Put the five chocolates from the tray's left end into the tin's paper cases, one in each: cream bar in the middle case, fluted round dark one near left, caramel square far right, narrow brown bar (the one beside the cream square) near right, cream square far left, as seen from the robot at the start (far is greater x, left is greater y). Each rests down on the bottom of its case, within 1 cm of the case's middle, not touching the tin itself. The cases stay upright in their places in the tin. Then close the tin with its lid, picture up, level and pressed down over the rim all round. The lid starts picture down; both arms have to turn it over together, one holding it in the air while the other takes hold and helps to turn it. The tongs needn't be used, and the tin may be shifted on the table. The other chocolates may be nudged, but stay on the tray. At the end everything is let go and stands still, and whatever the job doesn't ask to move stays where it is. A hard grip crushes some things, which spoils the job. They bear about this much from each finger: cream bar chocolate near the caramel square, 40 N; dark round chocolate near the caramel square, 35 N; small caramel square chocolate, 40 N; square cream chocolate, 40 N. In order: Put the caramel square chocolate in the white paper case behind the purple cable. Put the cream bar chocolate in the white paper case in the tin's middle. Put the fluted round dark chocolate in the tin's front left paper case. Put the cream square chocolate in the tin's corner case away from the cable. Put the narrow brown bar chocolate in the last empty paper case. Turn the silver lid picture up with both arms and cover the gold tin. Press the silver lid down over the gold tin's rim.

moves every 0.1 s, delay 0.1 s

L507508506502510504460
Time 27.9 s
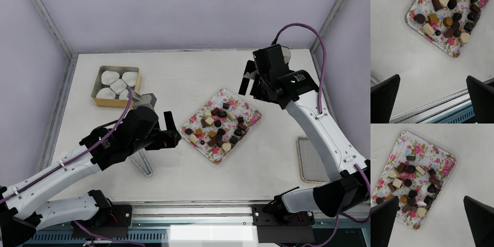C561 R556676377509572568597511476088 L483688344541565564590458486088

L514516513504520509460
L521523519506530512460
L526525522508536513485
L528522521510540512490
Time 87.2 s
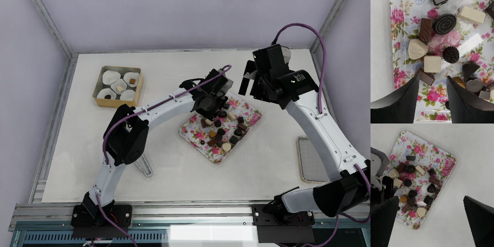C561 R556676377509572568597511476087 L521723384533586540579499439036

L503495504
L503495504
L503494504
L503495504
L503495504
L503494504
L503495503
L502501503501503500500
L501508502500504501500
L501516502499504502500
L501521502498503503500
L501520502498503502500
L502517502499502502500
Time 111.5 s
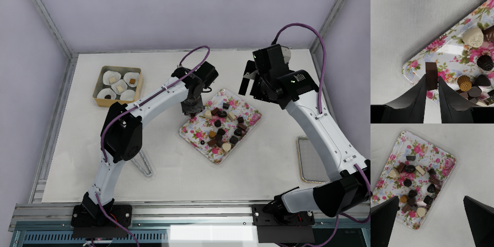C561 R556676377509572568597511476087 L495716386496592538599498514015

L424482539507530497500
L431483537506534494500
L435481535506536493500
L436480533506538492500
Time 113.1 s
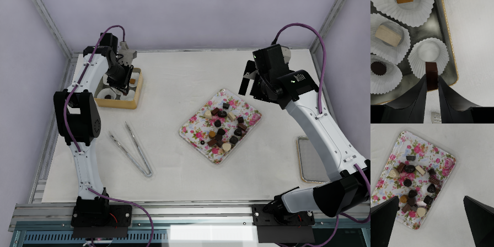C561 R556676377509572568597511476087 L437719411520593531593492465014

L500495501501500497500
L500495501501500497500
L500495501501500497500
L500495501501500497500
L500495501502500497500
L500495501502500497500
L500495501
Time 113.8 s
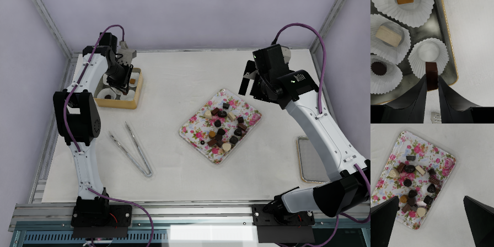C561 R556676377509572568597511476087 L437718411521593531593491465014

L501496501
L502496501
L501496501
L501496501
L501496501
L501496501
L501496501
L501496501
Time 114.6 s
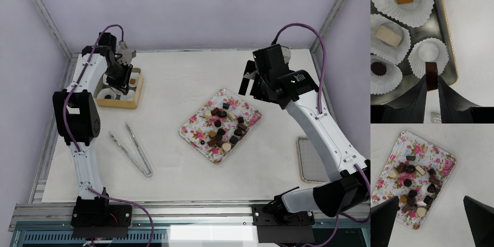C561 R556676377509572568597511476087 L437718411521593531593490465014

L500496501
L500496501
L500496500
L500497499
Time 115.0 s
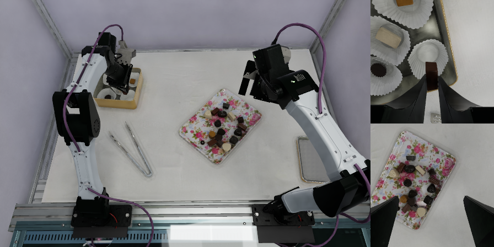C561 R556676377509572568597511476087 L437718411522592531593489465014

L500497499
L499503500499500500500
L498508501498500500500
L498517501496500501500
L499526501494500501500
L499532501492500501500
L499534501492500501500
L499527501494500501500
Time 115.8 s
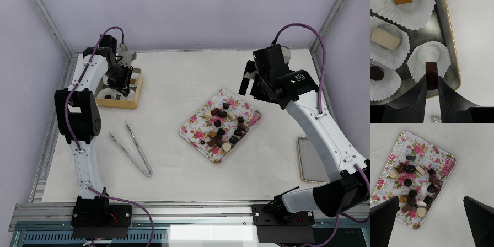C561 R556676377509572568597511476087 L437725411522594527593488466014

L500520501495500501500
L500515502496500501500
L500516502496500501500
L500518501496500501500
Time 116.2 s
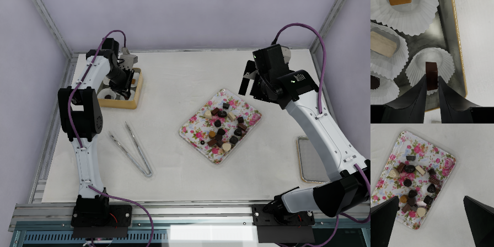C561 R556676377509572568597511476087 L437728411522594524593487466014

L499519499495500501500
L500518499495500501500
L500517500496500501500
L500514500496500500500
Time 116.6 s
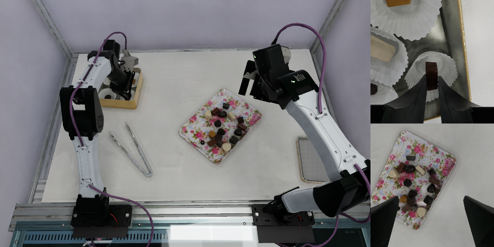C561 R556676377509572568597511476087 L437731411522595522593486466014

L500511500
L500509500
L500508500
L500508500
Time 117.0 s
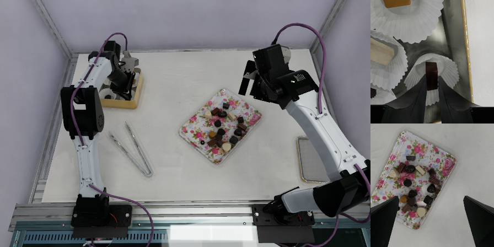C561 R556676377509572568597511476087 L437732411522595522593486466014

L500508500
L500508499
L500509499
L499509499
L500509499
L499509499
L500509499
L500509499
L500509499
L500509499
L500509499
L500509499
L500509499
L500508498
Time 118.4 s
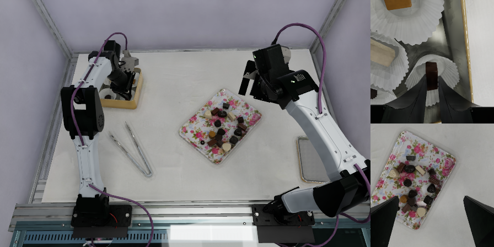C561 R556676377509572568597511476087 L437732412522595522593486466014

L500505497
L500501497
hold
hold
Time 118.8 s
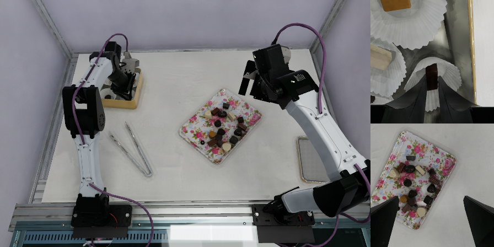C561 R556676377509572568597511476087 L437734411522595520593485467014

hold
R500500500500500500460 L499500499500500501514
R500500500500500500460 L499500499500500501506
R500500500500500500460
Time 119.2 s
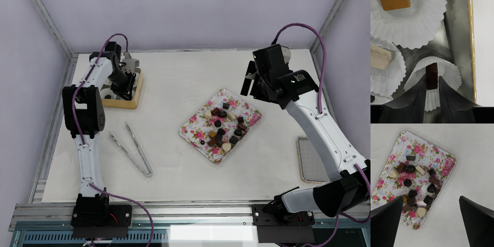C561 R556676377509572568597511476049 L437734411522596520593485467024

R500500500500500500478
R500500500500500500484
R500500500500500500494
hold
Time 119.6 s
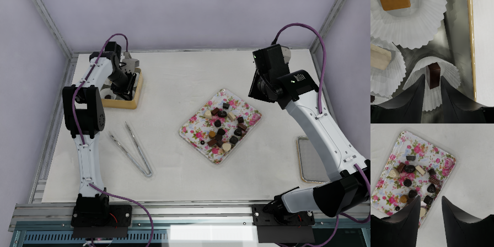C561 R556676377509572568597511476028 L437734411522596519593485467020

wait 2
L499493499502500501500
L500486500503500500500
L499477500505500500500
L499467500508500500500
L501449498513500500500
L503433497517499500500
L513425485524496500500
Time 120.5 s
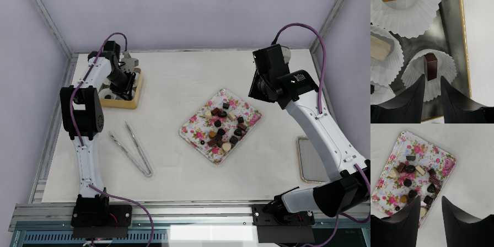C561 R556676377509572568597511476028 L437727409522595523593486466020

L522425473529492499500
L531434458531488499500
L538436460534486497500
R511507492499500499500 L539439466536484496500
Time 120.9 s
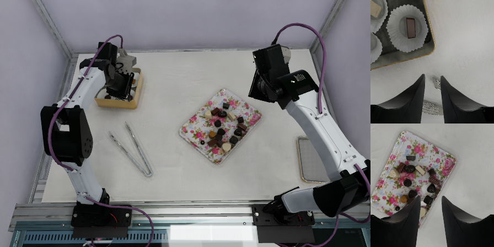C561 R556676377509572568597510476028 L446706390519586548595496468020

R521514484498499497500 L537442467535482495500
R531520477497499496500 L540453476526485486500
R535518475498498495500 L544462483518490477500
R534516477499497496500 L545475494508495469500
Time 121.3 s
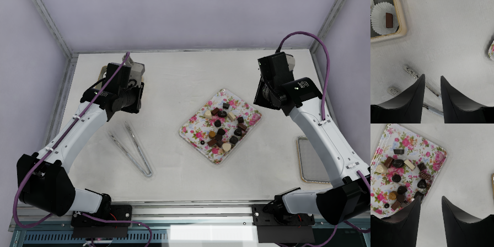C561 R564682371512575565596506474028 L458694378523571566596495472020

R532518478499496495500 L547486497500500465500
R531520478498495495500 L554488496497506462500
R530520478498495495500 L560485494497510460500
R530520479498495495500 L562483492497512459500
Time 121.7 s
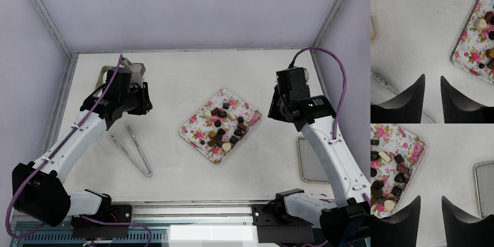C561 R575688363516576563597501475028 L469694376542565564591468473020

R530520479498495495500 L563481491496514458500
R531521479498494495500 L564479490496515457500
R530521479498494495500 L565478490496516457500
R530521479498493495500 L564478489496516458500
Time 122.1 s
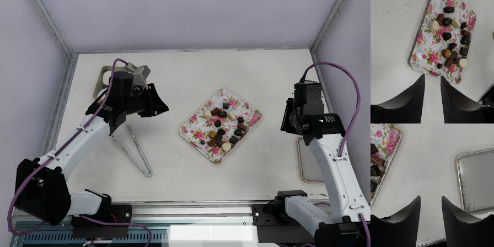C561 R586695355520577560596496474028 L484693373568549554571437469020

R529521480498492495500 L563476488497516458500
R529521481498492495500 L564471487498515459500
R528521481498492495500 L566468485500514461500
R528521481498491495500 L567466484502510470500
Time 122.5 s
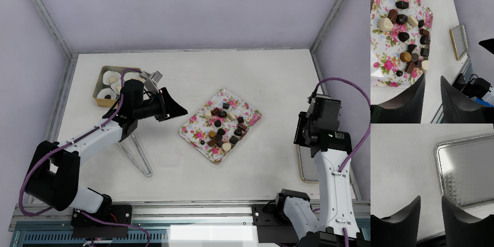C561 R598703345524579557596490474028 L505694369588526540539413469020

R528521482498491495500 L566464484504507478500
R518514490499491496500 L544466490505503485500
R506507499500490497500 L524468501506498489500
R498501506502491498500 L508471510506496491500
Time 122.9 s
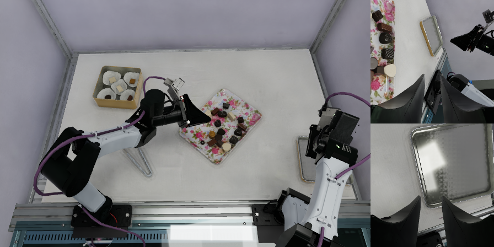C561 R605707340525580555596486476028 L518692362593517532528410467020

R496500506502493499500 L503476512505496492500
R497501505502495500500 L503477510505497493500
R496502504501495501500 L503479509505497493500
R496502504501496501500 L503480509505498494500
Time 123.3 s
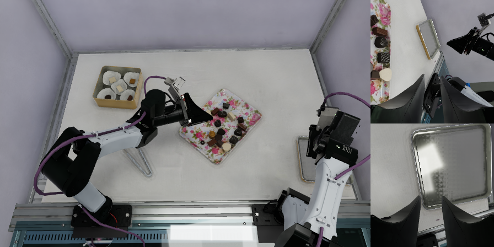C561 R605707341525579556597485479028 L518691364593516534528410468020

R497502504501496501500 L503480508505498494500
R497502504501497501500 L503481508505498494500
R497502504501497501500 L503481508505498494500
R497502504501497501500 L503481508505498494500
R497502503501497501500 L503481508505498495500
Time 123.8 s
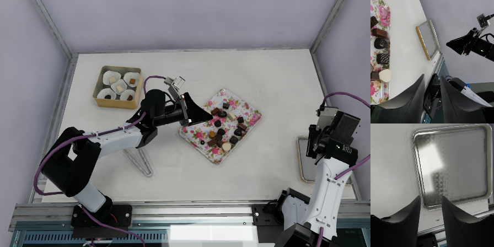C561 R605707341524579556597485479028 L518690364593515535527410467020

R497502503501497501500 L503482508505498495500
R497502504501497501500 L502483507504498495500
R497502504501497501500 L502485506504499495500
R497502504501497501500 L502486505503499496500
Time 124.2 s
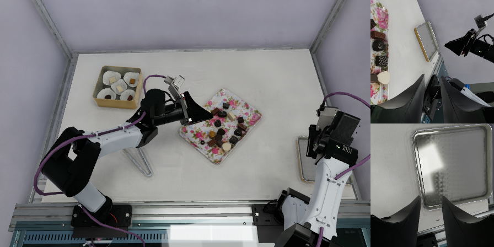C561 R605707341524579556597485479028 L519689364593514535526410466020

R497502503501497501500 L502487505503499496500
R497502503501497501500 L501488506503498496500
R498502503 L501488506503498496500
R498502502 L502488506503498496500
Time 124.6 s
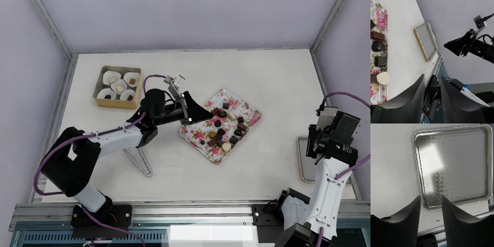C561 R604706341524579557597485480028 L519688364593513535526409466020

R498502502 L501488505503499497500
R498502502 L501488505503499497500
R498502502 L502489505503499497500
R498502502 L501489505503499497500
R498502502 L501489505503499497500
R499502501 L501489505503499497500
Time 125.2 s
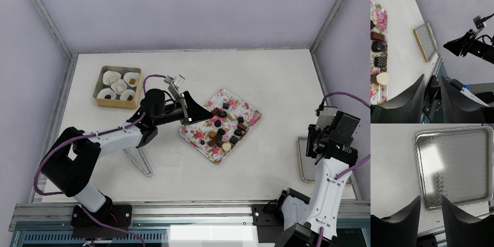C561 R604707342523579557597486481028 L519688364593513535526409466020

R499501501 L501489506503498497500
L501489505503498497500
L501489505503499497500
L501489504503499497500
L501489504503499497500
R499516506496498502500 L501490504503499497500
R498530511492497504500 L501490504503499497500
R498530511492496505500 L501490504503499497500
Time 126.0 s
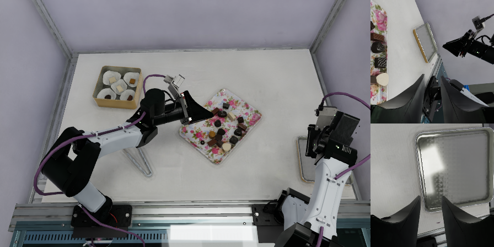C561 R604709343521580556598487483028 L519688364593512535525410466020

R498535513490496505500 L501490504502499497500
R499531514491496505500 L501491504502499497500
R499525514493496503500 L501492503502499498500
R499526509491497504500 L501493503
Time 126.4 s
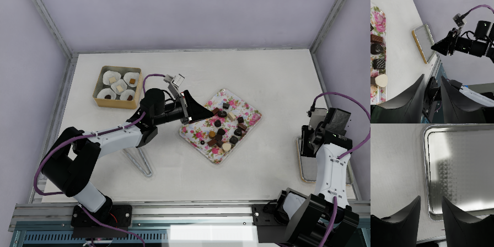C561 R603723346512589544599492489028 L519687365593511536524410465020

R499523505491498504500 L501494503
R500521503490499505500 L501494503
R499518501491499505500 L501495502
R500512502493499504500 L501495502
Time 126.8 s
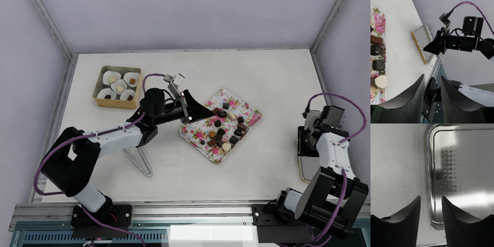C561 R602730346507594534599497490028 L519687365593511536524410465020

R501506504495499502500 L501496502
R502502505497500501500 L501496502
R502501506497500501500 L501496501
R502501506497500501500 L501496501
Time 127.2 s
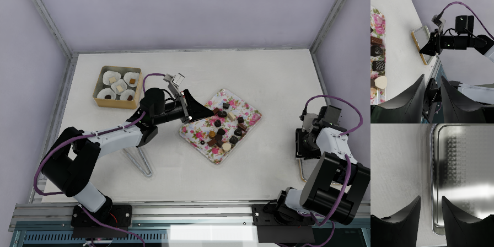C561 R602734345504596529600499491028 L519686365593511536524410465020

R502502505496500502500 L500497501
R501503504496500502500 L500497501
R501500504497500501500 L500497501
R501498504 L500497501
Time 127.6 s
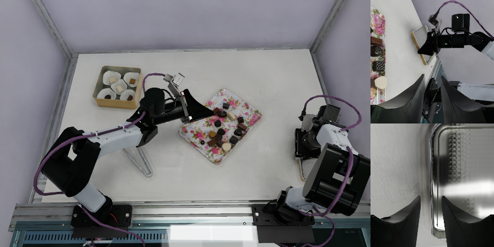C561 R602736346502597524600501491028 L519686365593511536524410465020

R501495504 L500497501
R500496503 L500497501
R500496503 L500497501
R501496503 L500498501
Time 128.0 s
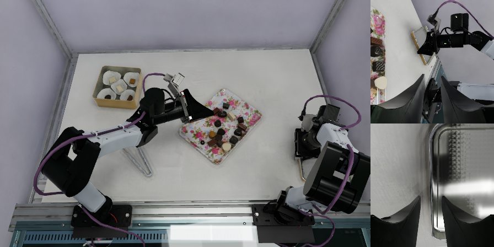C561 R602736346502597524600501491028 L519686365593510536524410464020

R501495503
R501495503
R501496503
R501496503
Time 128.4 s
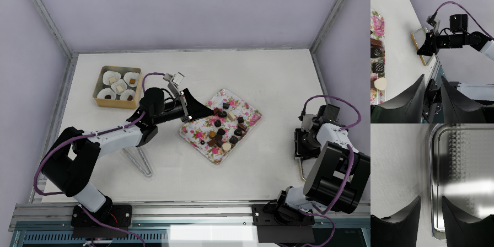C561 R602736346502597524600501491028 L519686365593510536524410464020

R501496503
R501496503
R501495503
R500496502
R499497500
R499499498
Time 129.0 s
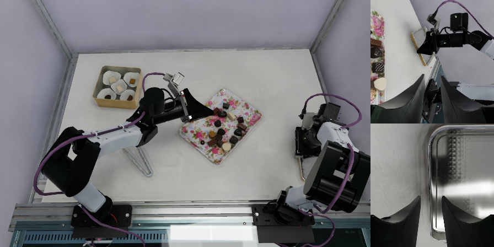C561 R603736347502597525600500491028 L519686365593510536524410464020

R499499497
R499499497
R499499497
R499499497
R499499497
R499499497
R499499498
R500498499
R500499499
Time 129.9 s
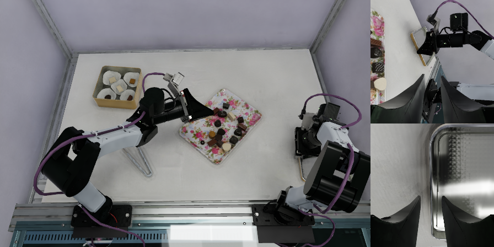C561 R602736347502597524600501491028 L519686365593510536524410464020

hold
hold
hold
R500500499499500500472 L500500500500500500530
R500500499499500500472 L501500500500500500530
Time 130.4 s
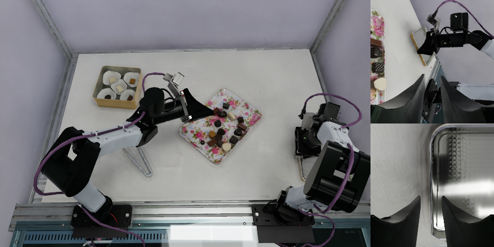C561 R602735347502597524600501491016 L519686365593510536524410464028

R500500499500500500484 L500500500500500500522
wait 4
R500490500
R500480500
R500462501
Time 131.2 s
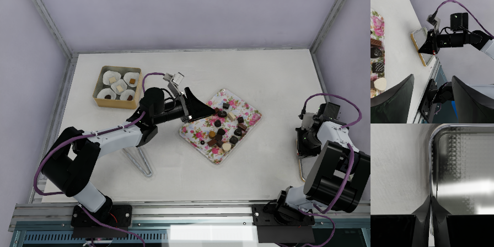C561 R602734346501597523600501491002 L519686366593510537524410464050

R500448502
R491439510504502501499
R480439515505504504499
R464447525506507507499
